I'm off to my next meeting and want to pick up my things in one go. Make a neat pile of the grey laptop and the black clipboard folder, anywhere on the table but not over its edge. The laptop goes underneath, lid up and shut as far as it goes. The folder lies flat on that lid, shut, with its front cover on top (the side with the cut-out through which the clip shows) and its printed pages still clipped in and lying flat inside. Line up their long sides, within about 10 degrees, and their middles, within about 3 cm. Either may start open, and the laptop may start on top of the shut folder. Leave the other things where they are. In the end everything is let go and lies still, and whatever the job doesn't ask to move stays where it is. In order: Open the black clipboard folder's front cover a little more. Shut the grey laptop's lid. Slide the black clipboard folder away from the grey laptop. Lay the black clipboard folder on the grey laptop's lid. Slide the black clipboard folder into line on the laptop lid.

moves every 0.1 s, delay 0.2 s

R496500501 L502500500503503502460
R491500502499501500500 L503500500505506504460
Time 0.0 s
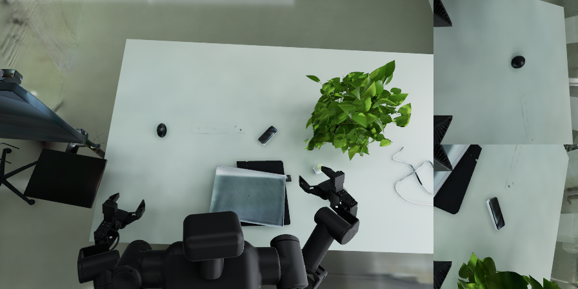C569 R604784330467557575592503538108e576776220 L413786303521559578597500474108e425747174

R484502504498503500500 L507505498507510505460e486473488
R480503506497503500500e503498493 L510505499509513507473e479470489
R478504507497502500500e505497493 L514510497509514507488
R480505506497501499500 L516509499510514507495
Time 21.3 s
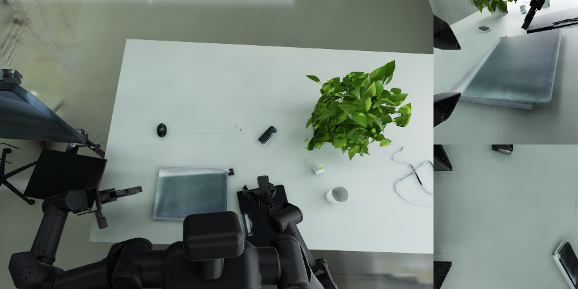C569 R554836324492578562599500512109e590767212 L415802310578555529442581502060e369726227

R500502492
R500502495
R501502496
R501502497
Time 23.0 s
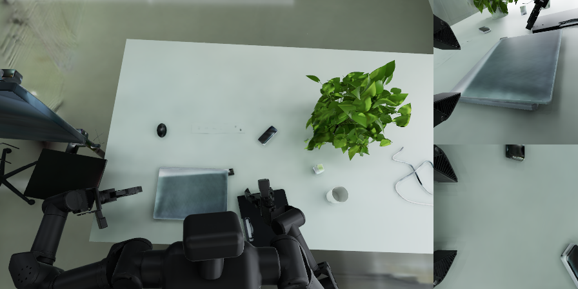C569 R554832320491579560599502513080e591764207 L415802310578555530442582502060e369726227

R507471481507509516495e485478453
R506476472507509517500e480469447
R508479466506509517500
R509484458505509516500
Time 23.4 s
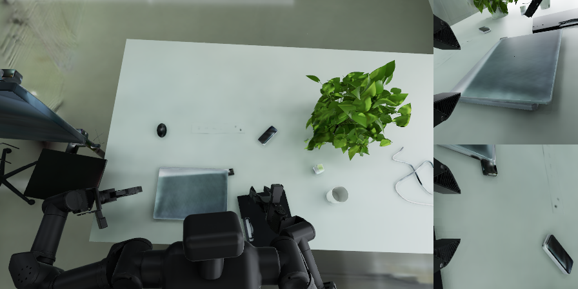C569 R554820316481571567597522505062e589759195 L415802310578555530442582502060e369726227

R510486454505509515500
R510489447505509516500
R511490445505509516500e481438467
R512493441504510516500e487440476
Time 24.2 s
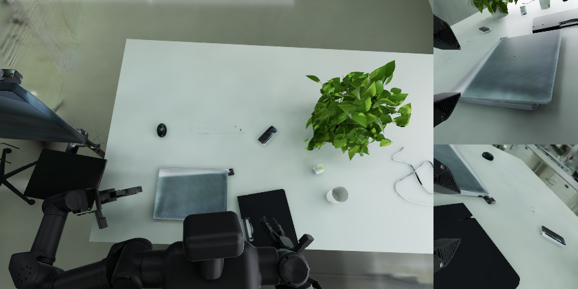C569 R560808276467543584571570492061e572718163 L415802310578555530442582502060e369726227

R510498443505509515500e508480500
R507502444504508516500
R507502448505508516500
R508503454506508515500
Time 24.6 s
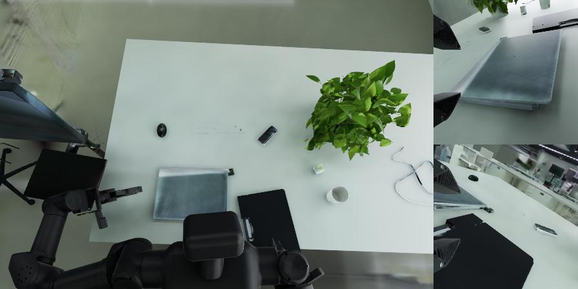C569 R564806253469529590551586490061e570708161 L415802310578555530442582502060e369726227

R507505459505508516500e514512503
R506506467506508516500e519516505
R502508471506506516500
R501508481505506514500
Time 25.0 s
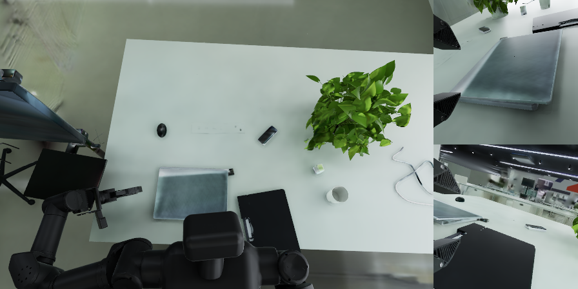C569 R568806234475515596527596492061e571711161 L415802310578555530442582502060e369726227

R502507489505506512500
R502505496505504509500e511517506
R502505500504503507500e513514506
R500503502502501504500
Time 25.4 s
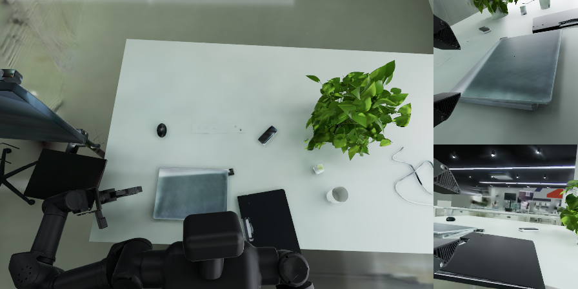C569 R569809225481505598506600496061e574718163 L415802310578555530442582502060e369726227

R499502502502501503500
R501500502
R501500503
R501499503
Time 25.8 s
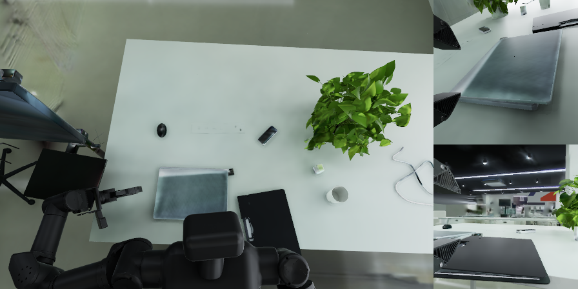C569 R569810225483502599500600498061e576721164 L415802310578555530442582502060e369726227

R501499503
R501499503
R501499502
hold
hold
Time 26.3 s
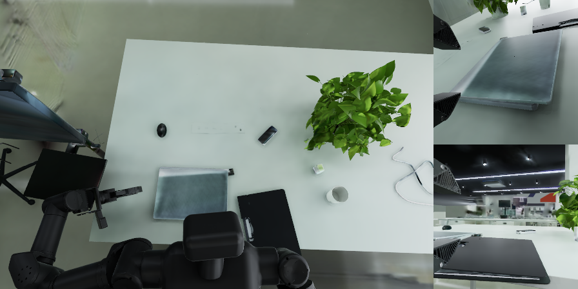C569 R569810225483501599500600499061e576722165 L415802310578555530442582502060e369726227

hold
R500506500
R500512500
R499521499
R498526499
R498529501500501500500
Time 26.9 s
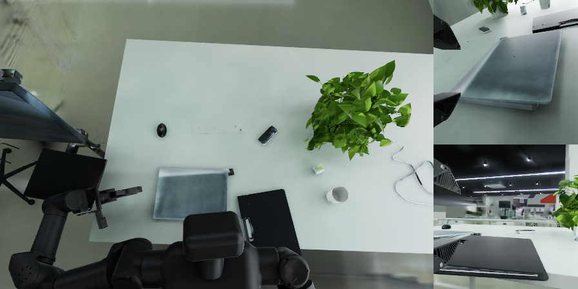C569 R569813225483500599500600500061e576726166 L415802310578555530442582502060e369726227

R498529502
R497528506e501528513
R497527510e503526514
R496519518
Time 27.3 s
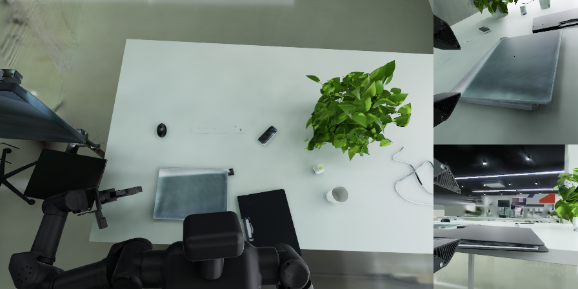C569 R569824226485500599501600500061e574736169 L415802310578555530442582502060e369726227

R496512524
R497506524
R497502521
R497501516
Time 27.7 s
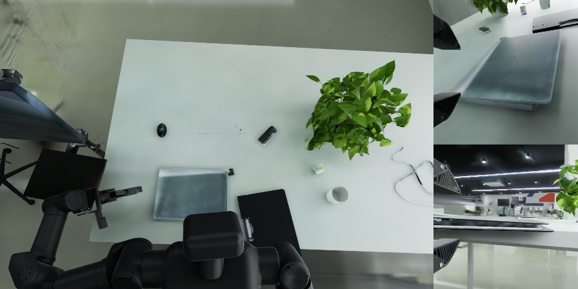C569 R568831233484500599500600500061e575743173 L415802310578555530442582502060e369726227

R498500512
R499500508e507499502
R500500505e508499502
R497501502
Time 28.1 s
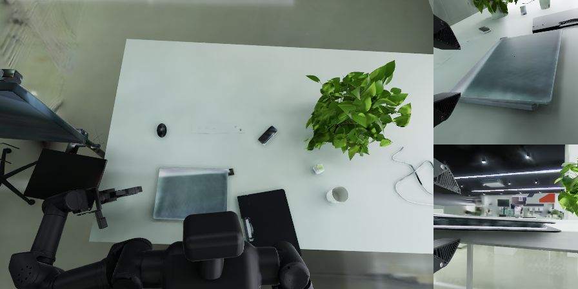C569 R567831239485500599500600500061e575743173 L415802310578555530442582502060e369726227

R498501501
hold
hold
hold
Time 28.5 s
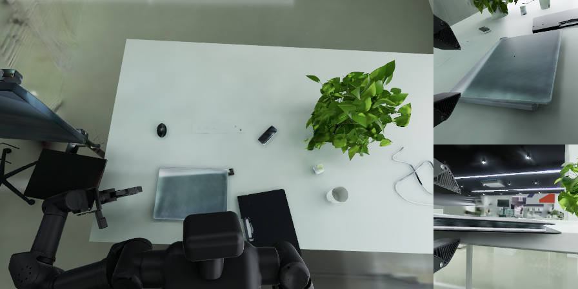C569 R566831240484500599500600500061e577743174 L415802310578555530442582502060e369726227

hold
R500500500499500500460
R500500500500500500460
R500500499500500500460
R500501498500500500467
R500500499500500500478
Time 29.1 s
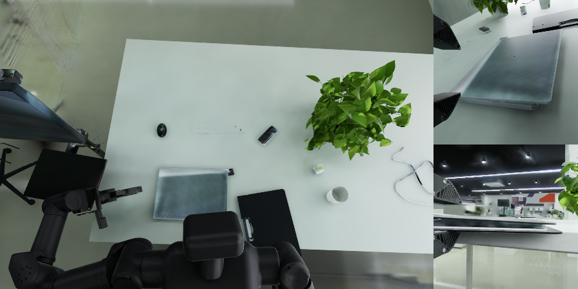C569 R566831241484500599500600500033e577743174 L415802310578555530442582502060e369726227

R500500500500500500485
R500500500500500500485
R500500500500500500485
hold
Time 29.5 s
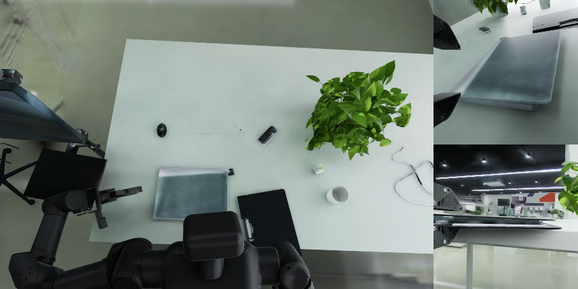C569 R566831240484501599500600499016e577743174 L415802310578555530442582502060e369726227

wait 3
R500494500
R500488500502500500490
R499478503503500500490
R498471508504500500490
R495470512503493500490
R493472514501487500490
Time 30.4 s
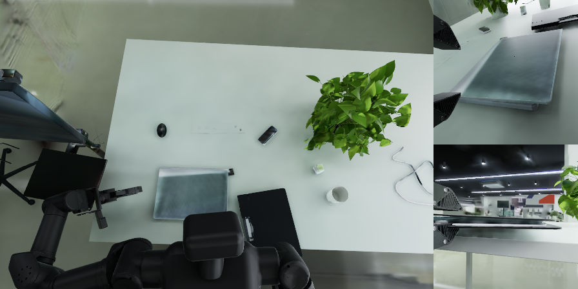C569 R566828240485499599500600501016e578740172 L415802310578555530442582502060e369726227

R492473519500484500490
R489475521500484500490
R487477525500483500490
R486479527499483500490
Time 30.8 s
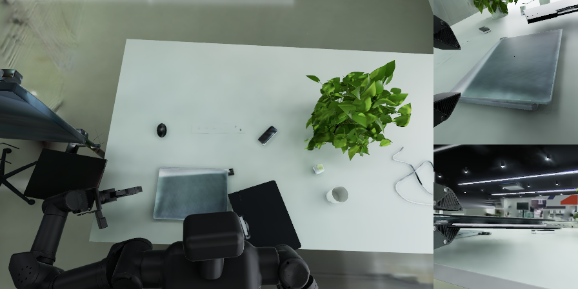C569 R563817246471499596500600501016e587731172 L415802310578555530442582502060e369726227

R485481530499484499490
R484482531499484499490
R482484533500483500490
R481485534500483500490
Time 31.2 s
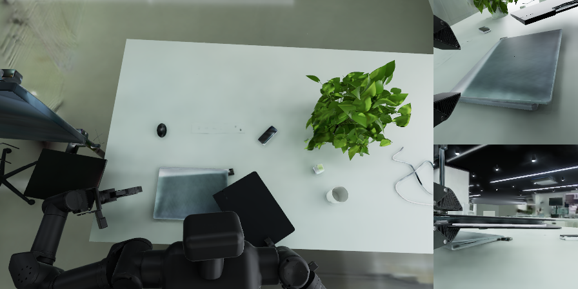C569 R557811256450502586501600498016e600725178 L415802310578555530442582502060e369726227

R480487537500484500490e524503527
R479488538500484500490e521506529
R479489539500484499490
R479490539501483499490
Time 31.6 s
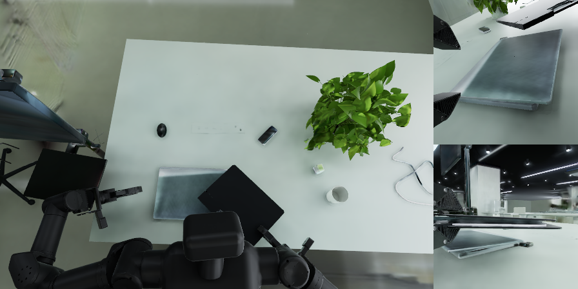C569 R548807270429506570503600495016e612724191 L415802310578555530442582502060e369726227

R478491538501483500490
R478493538501484500490
R478496536501484500490e507525542
R478497536501484501490
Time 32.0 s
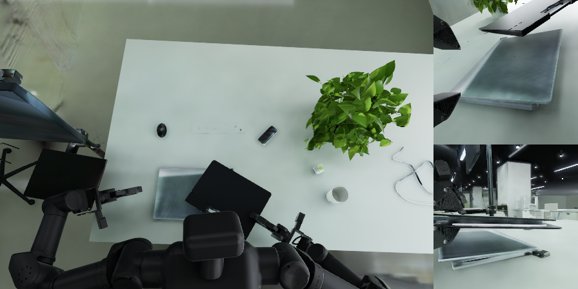C569 R539805284415508552506600494016e619729207 L415802310578555530442582502060e369726227

R479497537501484501490
R479496537502484500490
R479497534502485500490
R478497532502485501490
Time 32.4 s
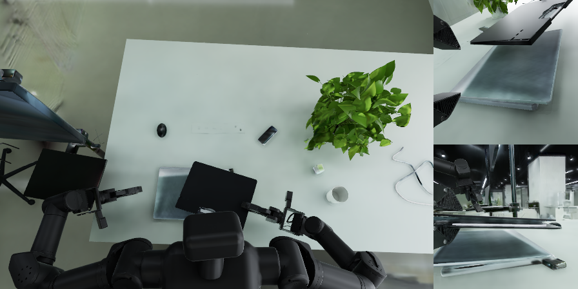C569 R530806294405509531507599493016e619740223 L415802310578555530442582502060e369726227

R479498528501485501490
R479498526501485501490
R484502521501491501490
R487506516501497500490
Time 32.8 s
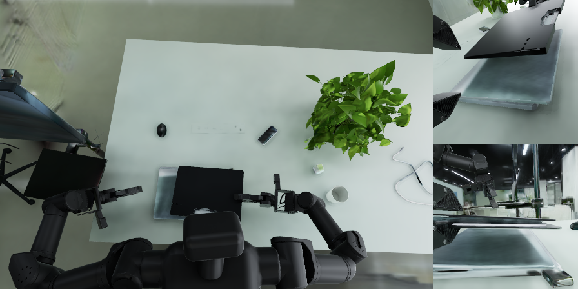C569 R522808303401511508510599494016e612752240 L415802310578555530442582502060e369726227

R493510507
R496510502500500499490
R499507501
R499505502
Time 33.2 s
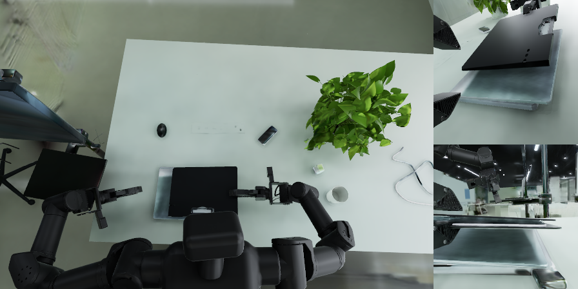C569 R517813307401512503512599495016e607757248 L415802310578555530442582502060e369726227

R499500502
R498496503
R499495503
R499496502
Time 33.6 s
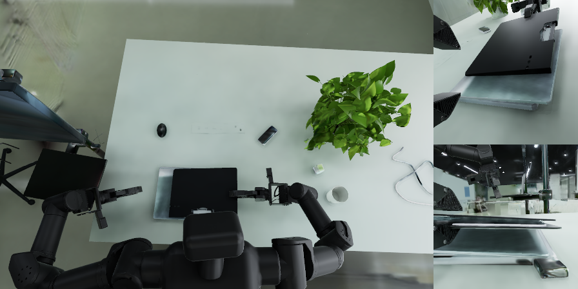C569 R518816307401513503513599495016e606758248 L415802310578555530442582502060e369726227

R499496502
R499496502
R499497502
R499498501
hold
